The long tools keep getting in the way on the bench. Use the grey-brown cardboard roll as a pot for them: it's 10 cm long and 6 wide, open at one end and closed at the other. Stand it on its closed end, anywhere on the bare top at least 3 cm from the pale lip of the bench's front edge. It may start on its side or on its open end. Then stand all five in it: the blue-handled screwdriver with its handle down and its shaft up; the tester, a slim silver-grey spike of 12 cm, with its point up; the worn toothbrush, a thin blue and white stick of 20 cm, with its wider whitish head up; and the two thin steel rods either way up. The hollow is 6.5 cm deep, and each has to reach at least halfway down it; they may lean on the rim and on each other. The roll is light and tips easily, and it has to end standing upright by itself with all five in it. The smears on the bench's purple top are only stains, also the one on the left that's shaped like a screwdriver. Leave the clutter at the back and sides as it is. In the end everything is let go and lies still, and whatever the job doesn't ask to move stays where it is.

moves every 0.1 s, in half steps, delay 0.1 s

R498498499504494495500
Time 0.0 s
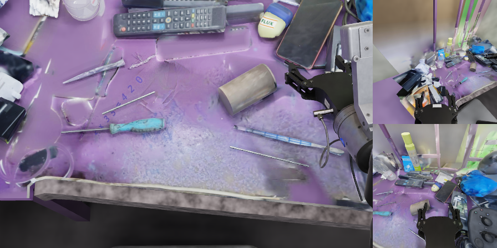C573 R554674330487558581599501516071e572668204 L397642303531559574592501461071e397645188

R498494499509486489500
R498496495510478480500
R499496493512474477500
R499494493513474473500
R497496492513474473500
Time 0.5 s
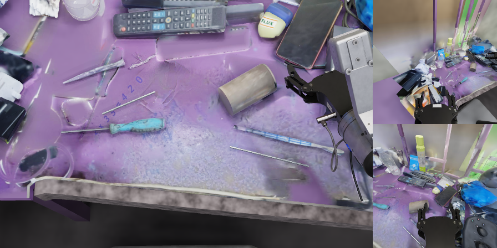C573 R553672330480552583594485531071e584664202 L397642303531559574592501461071e397645188

R493494491511472472500
R497494490511474472500
R495490491511474472500
R493492491509474471500
R492490493509474471500
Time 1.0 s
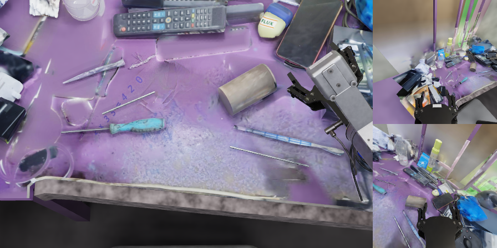C573 R551669328472548583577460549071e599655201 L397642303531559574592501461071e397645188

R492490493508474471500
R491490494508476471500
R491486496508476471500
R489490495506474470500
R493490497504474469500
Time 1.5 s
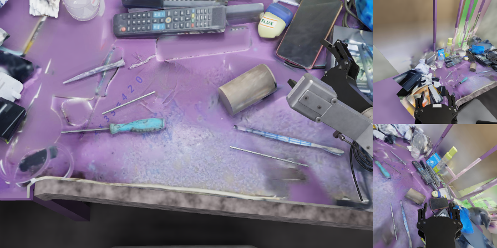C573 R549666327466550580552439560071e611645205 L397642303531559574592501461071e397645188

R492496499502474468500
R492498503502474468500
R493504506499474470500
R494508509497474471500
R495514513493474474500
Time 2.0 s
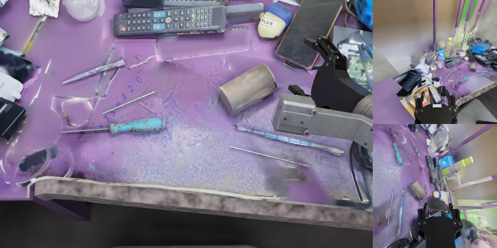C573 R546667326463560570517430569071e618635215 L397642303531559574592501461071e397645188

R495518517491476475500
R496524520488476476500
R491526522487474480500
R494532526483474484500
R494536526479474487500
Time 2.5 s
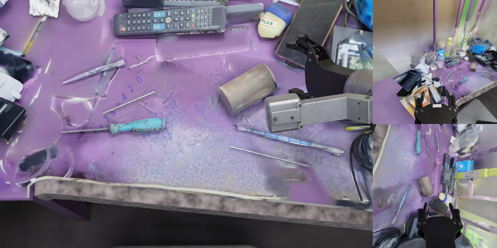C573 R544675329462577552484439578071e616634229 L397642303531559574592501461071e397645188

R496536526476476490500
R494536526474476494500
R494534526475478498500e468484573
R493532523473480502500e471476572
R501516518485488500500
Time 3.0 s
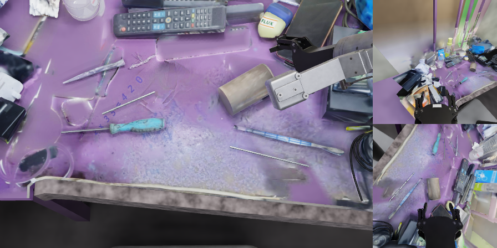C573 R543686332458588522462461584071e608635246 L397642303531559574592501461071e397645188

R500512515486490503500
R497522507479486504500
R495518511483492504500e478474545
R494510510484492507500e483466541
R507512509486492503500
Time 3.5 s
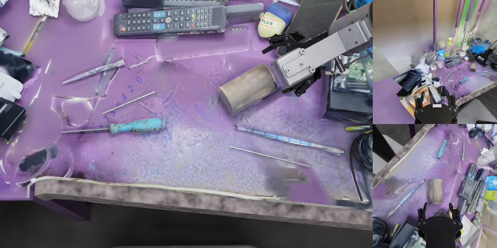C573 R542691334452588501453474584071e601631258 L397642303531559574592501461071e397645188

R503512510485494505500
R496510505487494506500
R503510508491496501500
R500510506492496503500
R500508504495496502500
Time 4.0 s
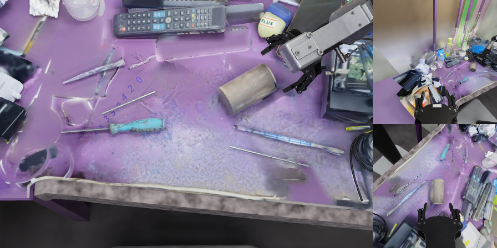C573 R542694336449585490451480585071e596625266 L397642303531559574592501461071e397645188

R503504503
hold
hold
hold
R490520498
R482538497500498500500
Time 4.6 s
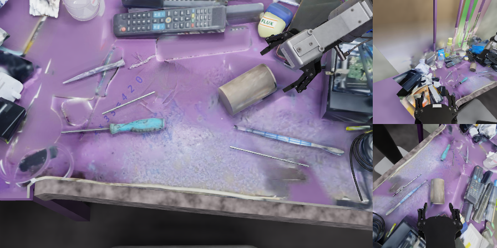C573 R542695336448585489450481584071e594624268 L397642303531559574592501461071e397645188

R487534495
R487528495e488490513
R486528497e491486511
R493528495
R491520496
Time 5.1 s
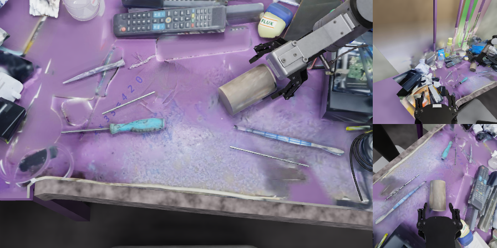C573 R538703336448585488449481584071e591624270 L397642303531559574592501461071e397645188

R491516496
R495514496
R497512497e492488510
R494514498e492486510
R500514500
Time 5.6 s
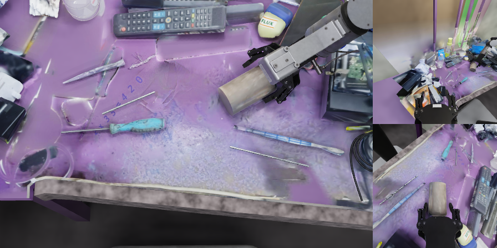C573 R536706335448584488449481584071e590624270 L397642303531559574592501461071e397645188

R494512500
R494508498
R500506496
R501504498
R501504498
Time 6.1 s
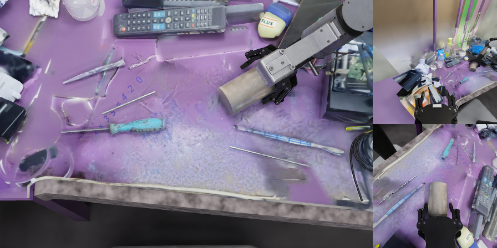C573 R535708335448585488449481584071e589623271 L397642303531559574592501461071e397645188

R501504498
hold
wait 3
R500500500500500500479
R500500500500500500479
R500500500500500500487
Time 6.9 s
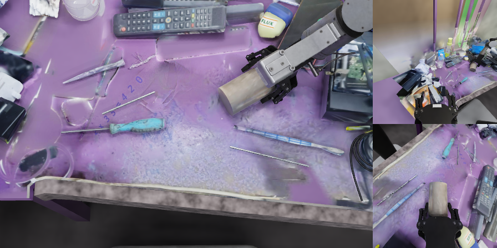C573 R535708335449585488449481584061e589623271 L397642303531559574592501461071e397645188

R500500500498500499491
R500500500498500499491
R500500500500500500491
R498482499
R497466501502498501490
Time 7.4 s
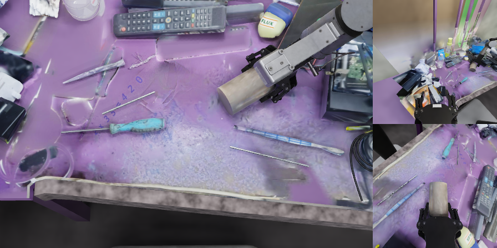C573 R535708335449585488449482584059e589623271 L397642303531559574592501461071e397645188

R490454509519492501490
R484452513532488502490
R484460508534484501490
R484470507533484498490e537474483
R481474505533484498490
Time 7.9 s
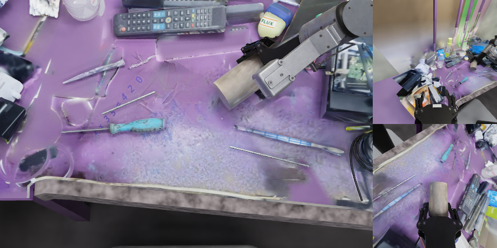C573 R531699336449586501442464573059e598619267 L397642303531559574592501461071e397645188

R480474507534484496490
R477478508533484494490
R475480509533484494490
R472480510533486494490
R471482508533486492490
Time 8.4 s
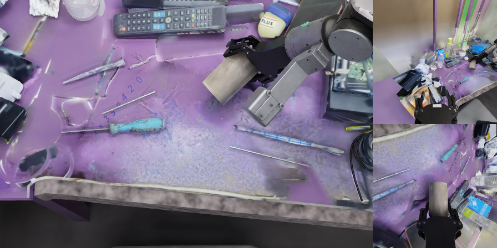C573 R525694339452585523429447547059e603615264 L397642303531559574592501461071e397645188

R469484507534484490490
R468488509532484489490
R468490509531486489490
R466490510531486489490
R464490509531486487490
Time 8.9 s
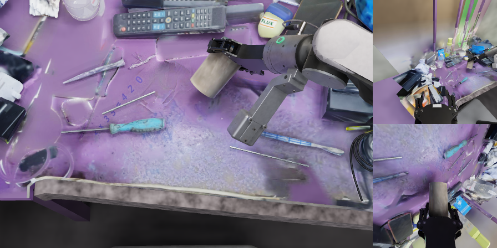C573 R518692342457580541420445523059e604615264 L397642303531559574592501461071e397645188

R464492509530486484490
R463494507530486484490
R465496507531488482490e480514511
R467500506529488482490e477516514
R466502504527488481490
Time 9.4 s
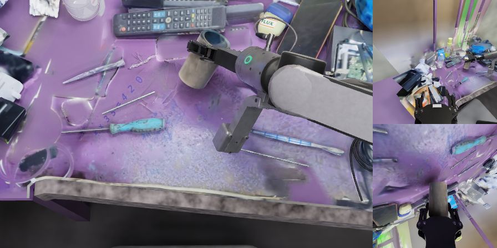C573 R509690345463570561410457495059e599617267 L397642303531559574592501461071e397645188

R470504505528490479490
R470504505528490479490
R472504506526492478490
R474506505525492476490
R476506505528492474490
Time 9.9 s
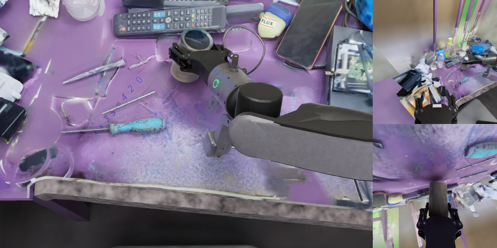C573 R503691347472560575404480479059e591619271 L397642303531559574592501461071e397645188

R480506507528494474490
R483512506518496482490
R486514503509498489490
R491512505508498490490
R494506504507498494490
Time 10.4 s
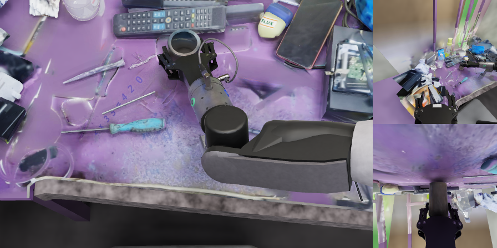C573 R499693348477551583404499474059e584621275 L397642303531559574592501461071e397645188

R498510504
R500512504
R501512503
R501508503
R502506501
